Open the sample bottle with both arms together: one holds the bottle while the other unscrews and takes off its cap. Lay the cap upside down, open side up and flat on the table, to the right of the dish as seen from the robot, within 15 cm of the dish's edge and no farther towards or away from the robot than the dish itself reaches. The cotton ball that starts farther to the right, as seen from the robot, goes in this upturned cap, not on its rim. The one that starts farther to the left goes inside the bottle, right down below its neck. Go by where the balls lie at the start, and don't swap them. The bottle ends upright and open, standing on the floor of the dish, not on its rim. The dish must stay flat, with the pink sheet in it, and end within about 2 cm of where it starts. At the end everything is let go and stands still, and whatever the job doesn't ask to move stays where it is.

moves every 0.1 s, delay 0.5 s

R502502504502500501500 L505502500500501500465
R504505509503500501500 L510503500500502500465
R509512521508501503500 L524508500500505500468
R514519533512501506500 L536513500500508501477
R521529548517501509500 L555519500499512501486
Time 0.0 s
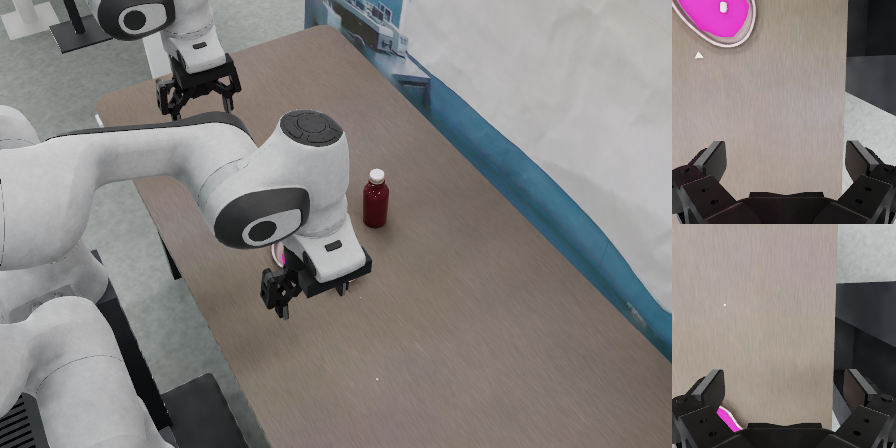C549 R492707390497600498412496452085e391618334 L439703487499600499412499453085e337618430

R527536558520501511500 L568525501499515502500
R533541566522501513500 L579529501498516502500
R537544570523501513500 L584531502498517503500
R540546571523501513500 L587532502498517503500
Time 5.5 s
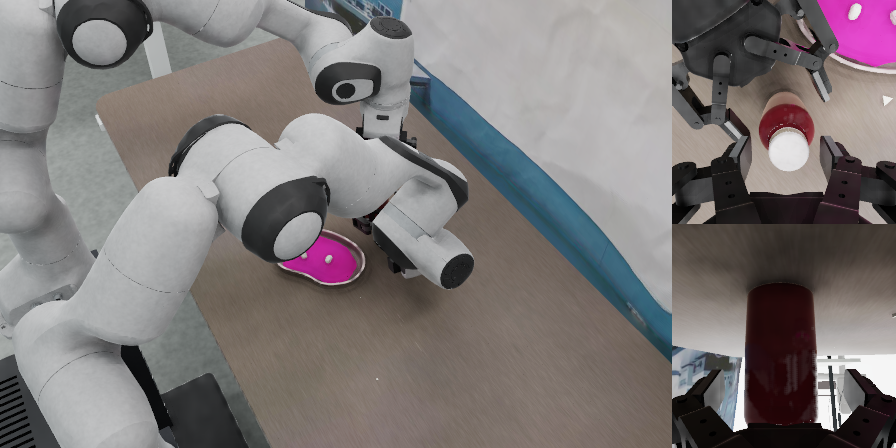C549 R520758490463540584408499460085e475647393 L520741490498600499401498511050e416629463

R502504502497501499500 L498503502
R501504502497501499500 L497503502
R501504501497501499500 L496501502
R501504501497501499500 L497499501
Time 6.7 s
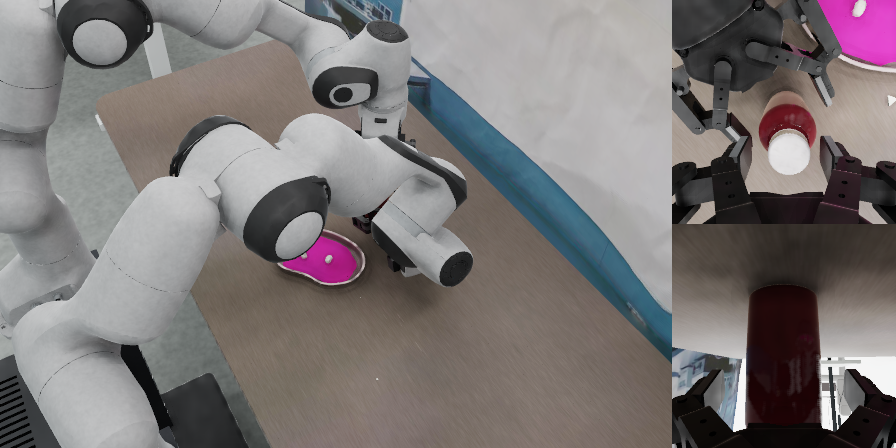C549 R520759492464540584408500460085e475647394 L520742491500600499401500510050e416629463

L498497500
L498498499
hold
hold
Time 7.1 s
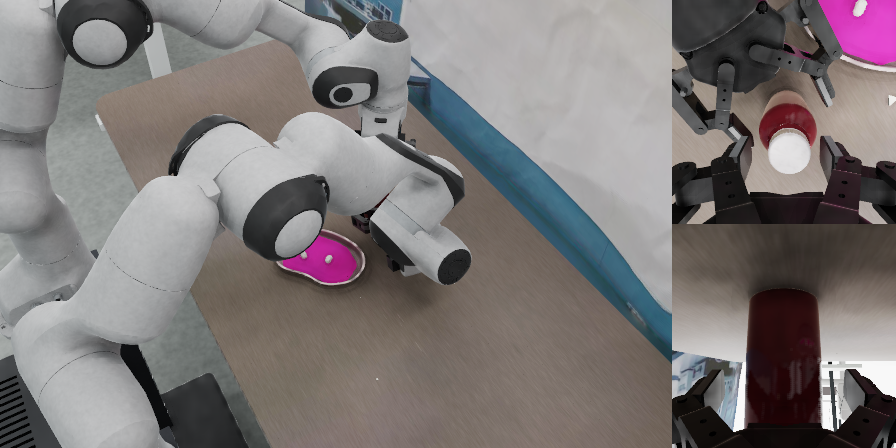C549 R519760492464542583408500461085e474647394 L520742491500600499401500510050e416629463

hold
hold
hold
R500500500500500500460 L500500500500500500460
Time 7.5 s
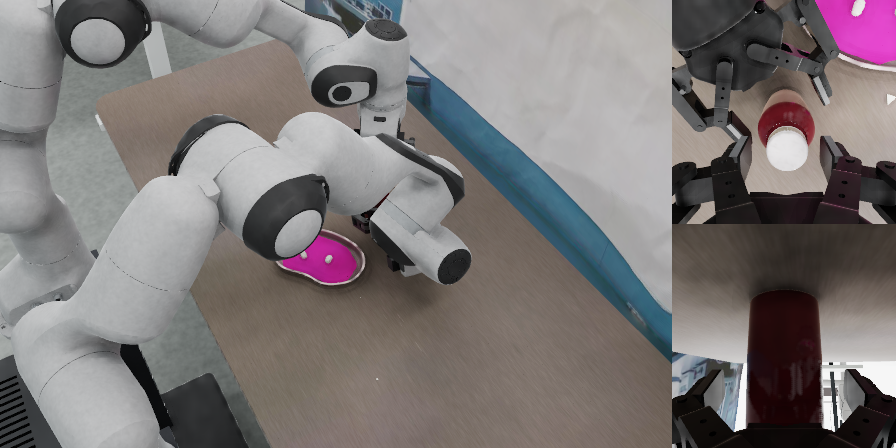C549 R520760492464542583408499461085e474647394 L520742491500600500401500510050e416628463

R500500500500500500460 L500500500500500500460
R500500500500500500460 L500500500500500500460
R500500500500500500460 L500500500500500500462
R500500500500500500460 L500500500500500500471
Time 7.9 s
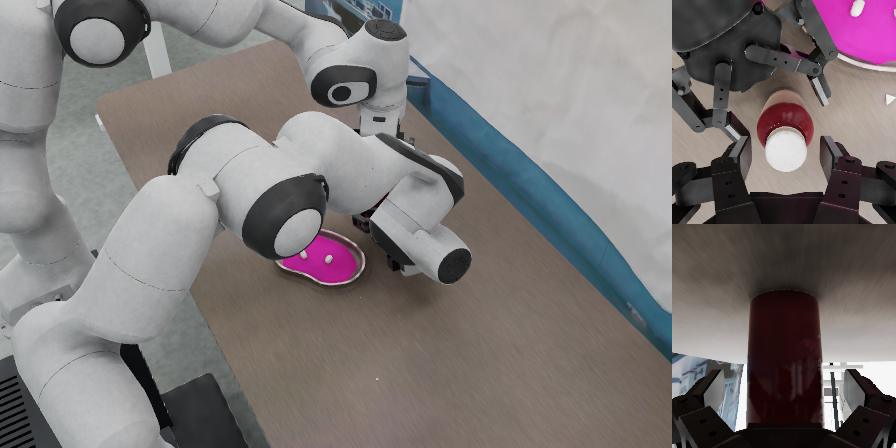C549 R520760492464542583408499461085e474647394 L520742491500600500401500510050e415628463

R500500500500500500460 L500500500500500501472
R500500500500500500460 L500500499500500501472
R500500500500500500460 L500500499500500501472
R500500500500500500460
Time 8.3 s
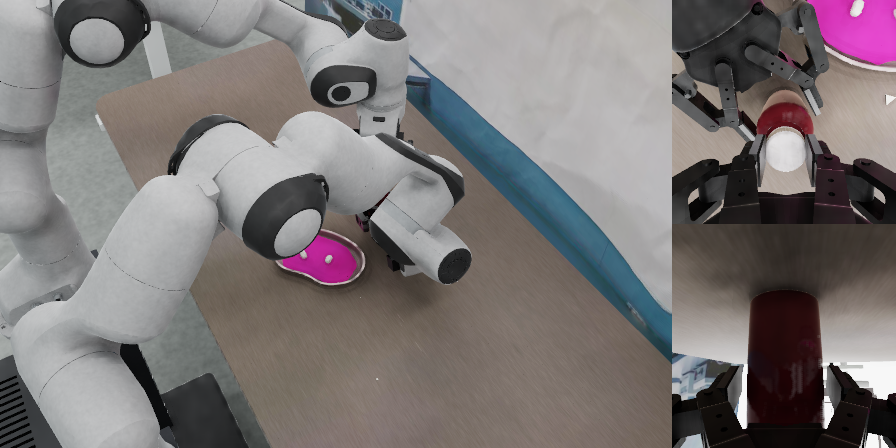C549 R520760492464542583408499461056e474647394 L519742491500600500401500510028e415628463

hold
hold
hold
hold
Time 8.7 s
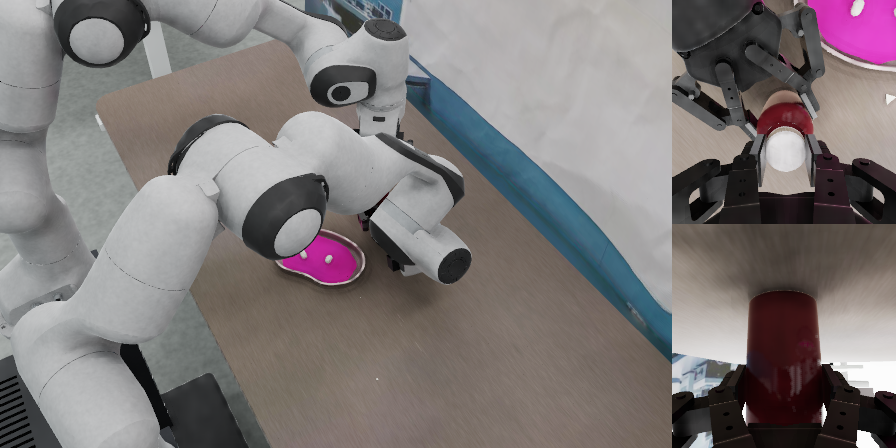C549 R520760492464542583408499461050e474647394 L520742491500600500401500510028e415628463

L500500499500492501490
L500500499500485501490
L500500499500464501490
L500500499500447501490
L500500499500435500490
L500499498499429500490
L500499498499427500490
L500499498498426499490
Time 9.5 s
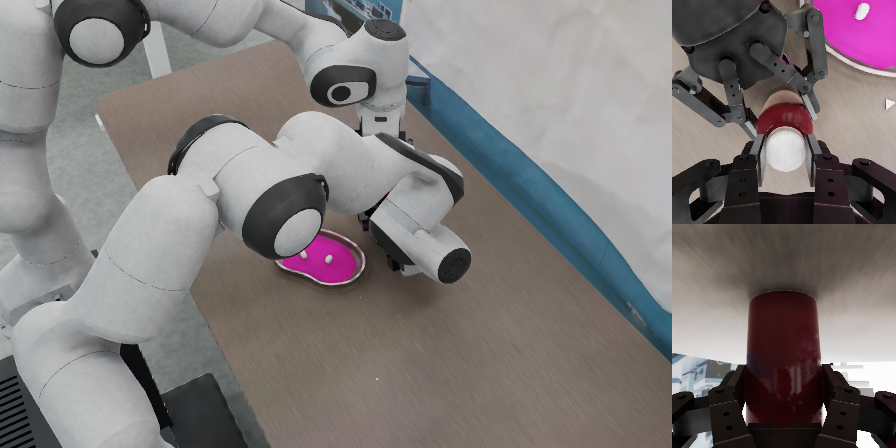C549 R520760492464542583408499461050e474647394 L519742491500600500400500501028e415628463

L500498498498426499490
L501497498498426499490
L501496498498425499490
L501496499499425500490
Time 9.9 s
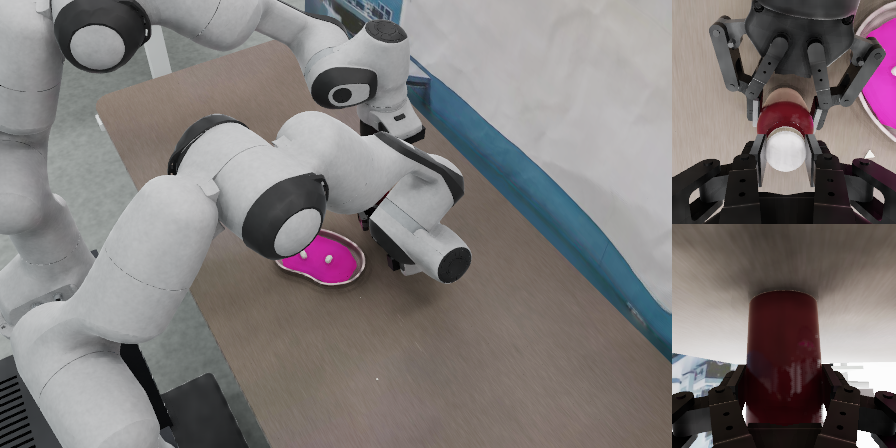C549 R520760492464543583408499461050e474647394 L519742491500600502419501441028e416628461

L500498499499440500490
L501500499499455500490
L501499499498473500490
L501498499498485500490
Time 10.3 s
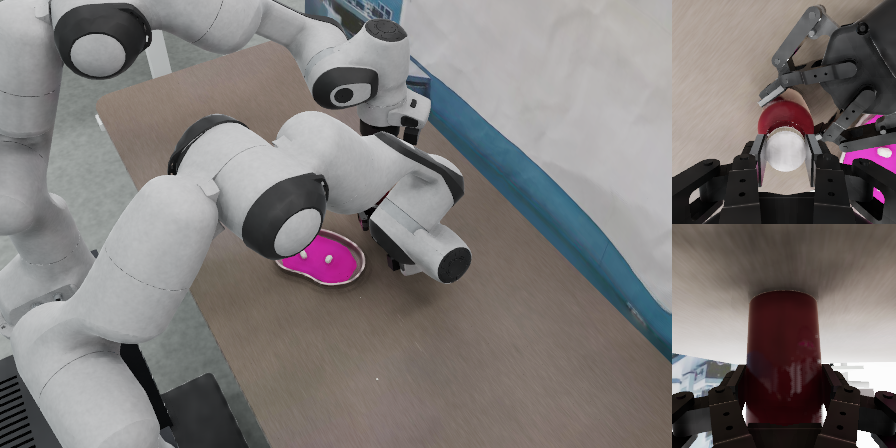C549 R520760492464543583408499461050e474647394 L520741491500600501482501402028e417628458

L501495499498492500490
L501492499498496500490
L501488499498497500490
L501486499498498500490
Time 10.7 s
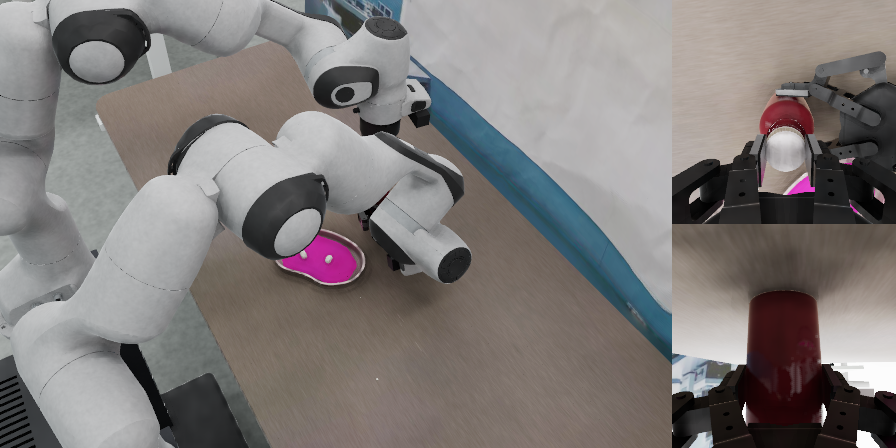C549 R520760492464543583408499461050e474647394 L520740491500600502540502408028e417627455

L501487499
L502489499
R498500500 L503493498
R497500501 L503496498
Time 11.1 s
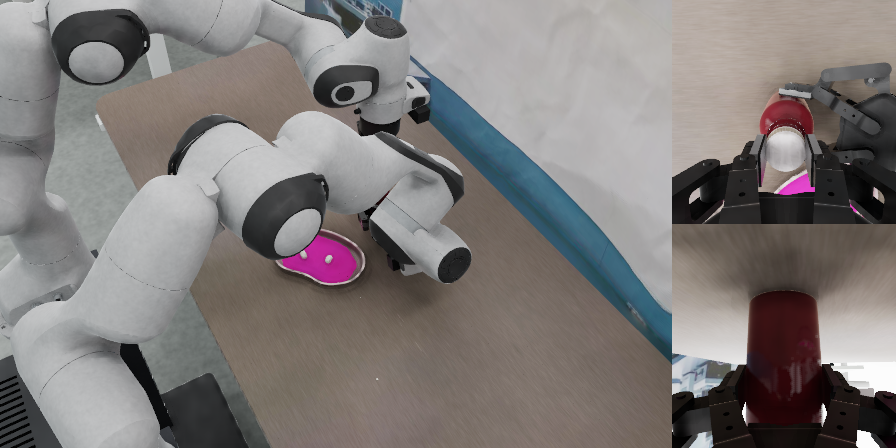C549 R520760492464543583408499461050e474647394 L520739491500600502547501412028e416627455

R497500501 L504497498
R497500501 L504498498
R498500501 L504498498
R498500501 L504498498
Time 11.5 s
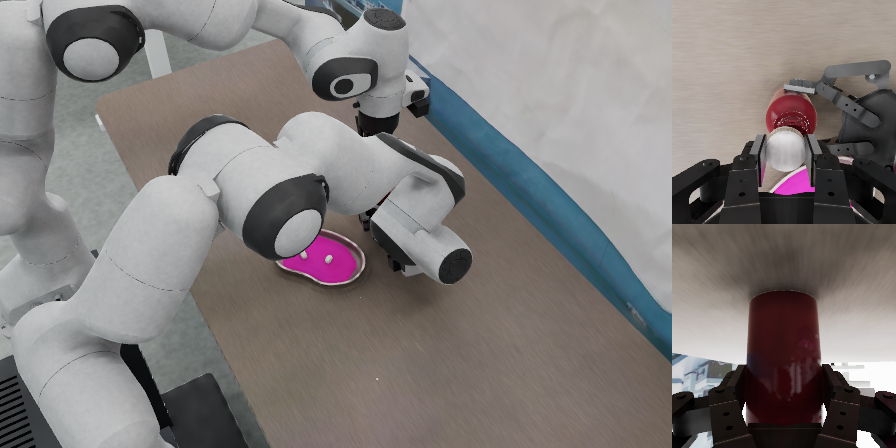C549 R520760492465543583408499462050e474647394 L519736491500600501548501412028e415626455

L504498498
L504498498
L504498498
L503499499
L503500499
L502501500
L501502500
L501502501
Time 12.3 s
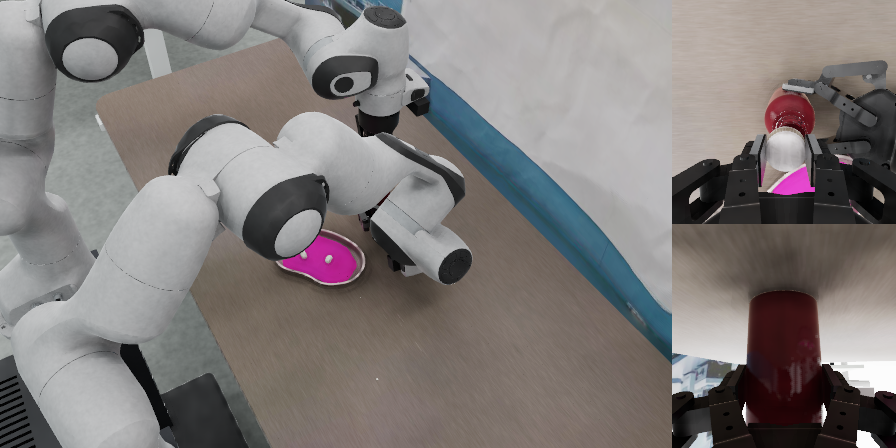C549 R520760492464542583408499461050e474648394 L519735491500600501548501412028e415626455

L501502501
L501502501
L501502501
L501502501
L501502501
L501502501
L501502500
L501502500
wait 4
R500500499500500500535 L501496500
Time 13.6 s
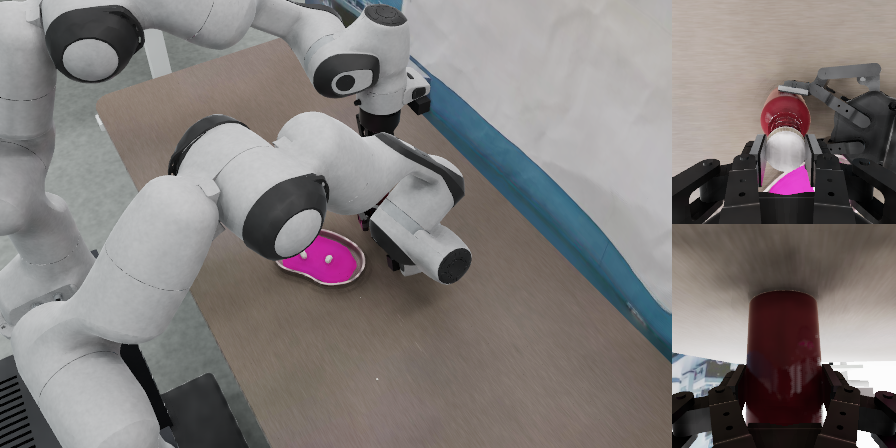C549 R520760492464542583408499461050e474648394 L520735491500600500549500413028e415626455

R500499499500500500535 L501491500
R500499499500500500535 L500487495493500496490
R501499499500500500526 L499485490486500493490
R502497496500500500517 L496481485477501488490
R504495492500500499508 L492478482471501484490
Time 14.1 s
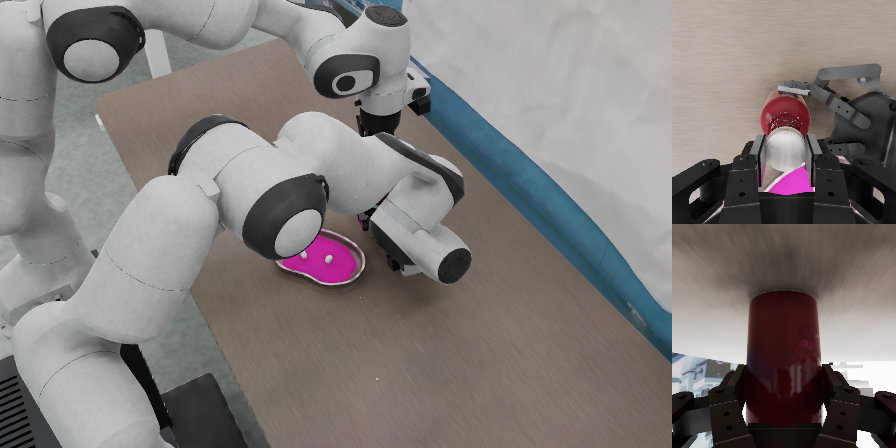C549 R520760492464542583408499461050e474648394 L520735491500600500549500413028e415626455

R509489480 L489476479466501480490
R513482469 L485476475463501478490
R516470454502500501500 L484477473462501477490
R518459443503499502500 L484478471462501477490
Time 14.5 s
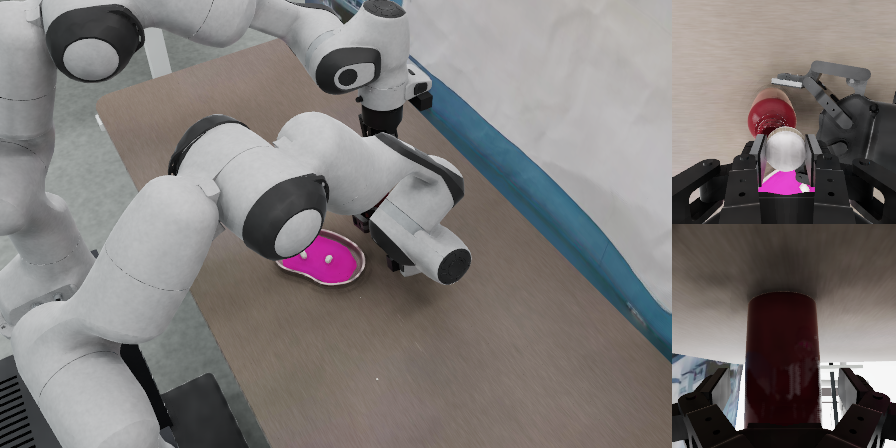C549 R520761492464542583408499461081e474647394 L522733488504600492549491414028e414626456

R513446440508497504500 L485479471463501477490
R506437441511496506500 L485480471463501477490
R498430446515495507500 L487481472464501478490
R492427450517494508500 L488484474465500479490
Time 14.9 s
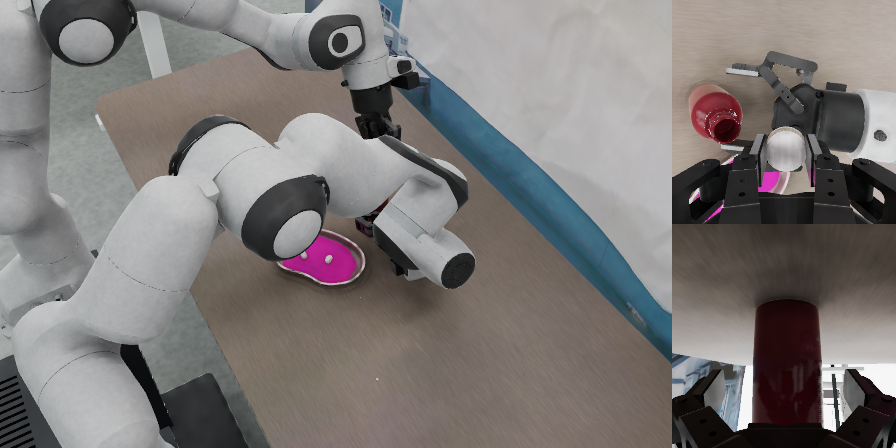C549 R522760488465543583408500462085e474646392 L523727482524587457544451425028e410624461

R489428454518494509500 L490489478469500481490
R489429455518494509500 L491491481472500483490
R489438462516494508500 L492494484478500487490
R488445468514494506500 L493494486482500489490
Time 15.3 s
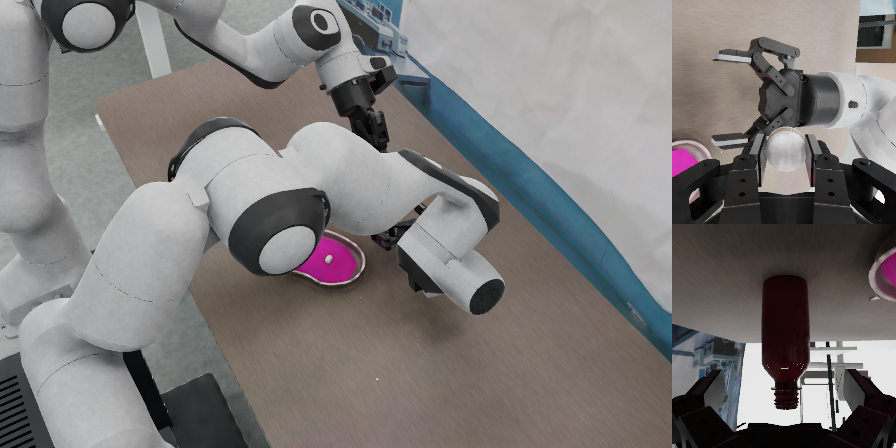C549 R528746472462534586408499460085e475640383 L521719474541554426528416454028e408624467

R485461485510496504500 L493496490487499492490
R482474499506497503500 L493496492490499494490
R480485511503497502500 L493498495494499497490
R480490517 L492499496497500498490
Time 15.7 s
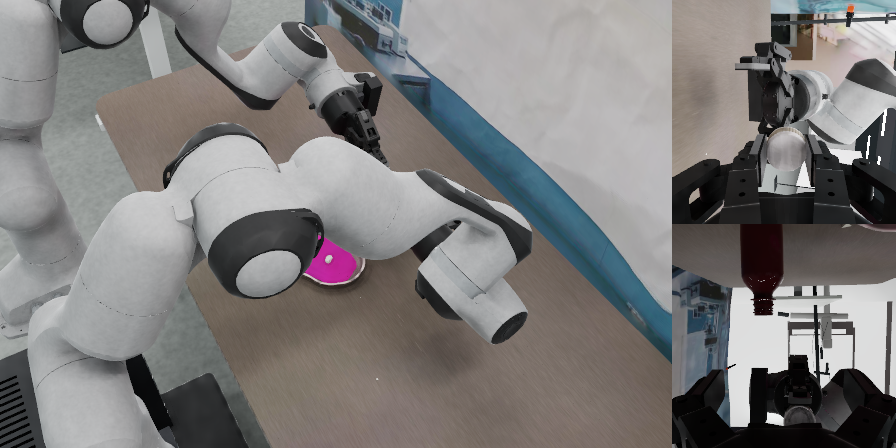C549 R528726459455512589411499455085e475635373 L520714468548518414509402484028e410627473

R484492517 L492500497
R488493516 L493500497
R492494513 L493501497
R494495510 L493501497
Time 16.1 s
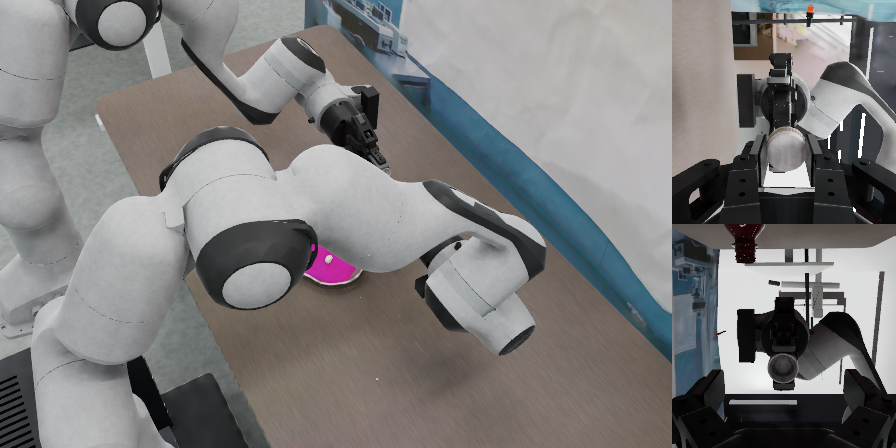C549 R525715455452501588412500452085e475633370 L520713465549502413501400498028e413631476

R496495508499503499500 L493501497
R496495506499503499500 L493501497
R497495505 L493502498
R497495505 L494502498
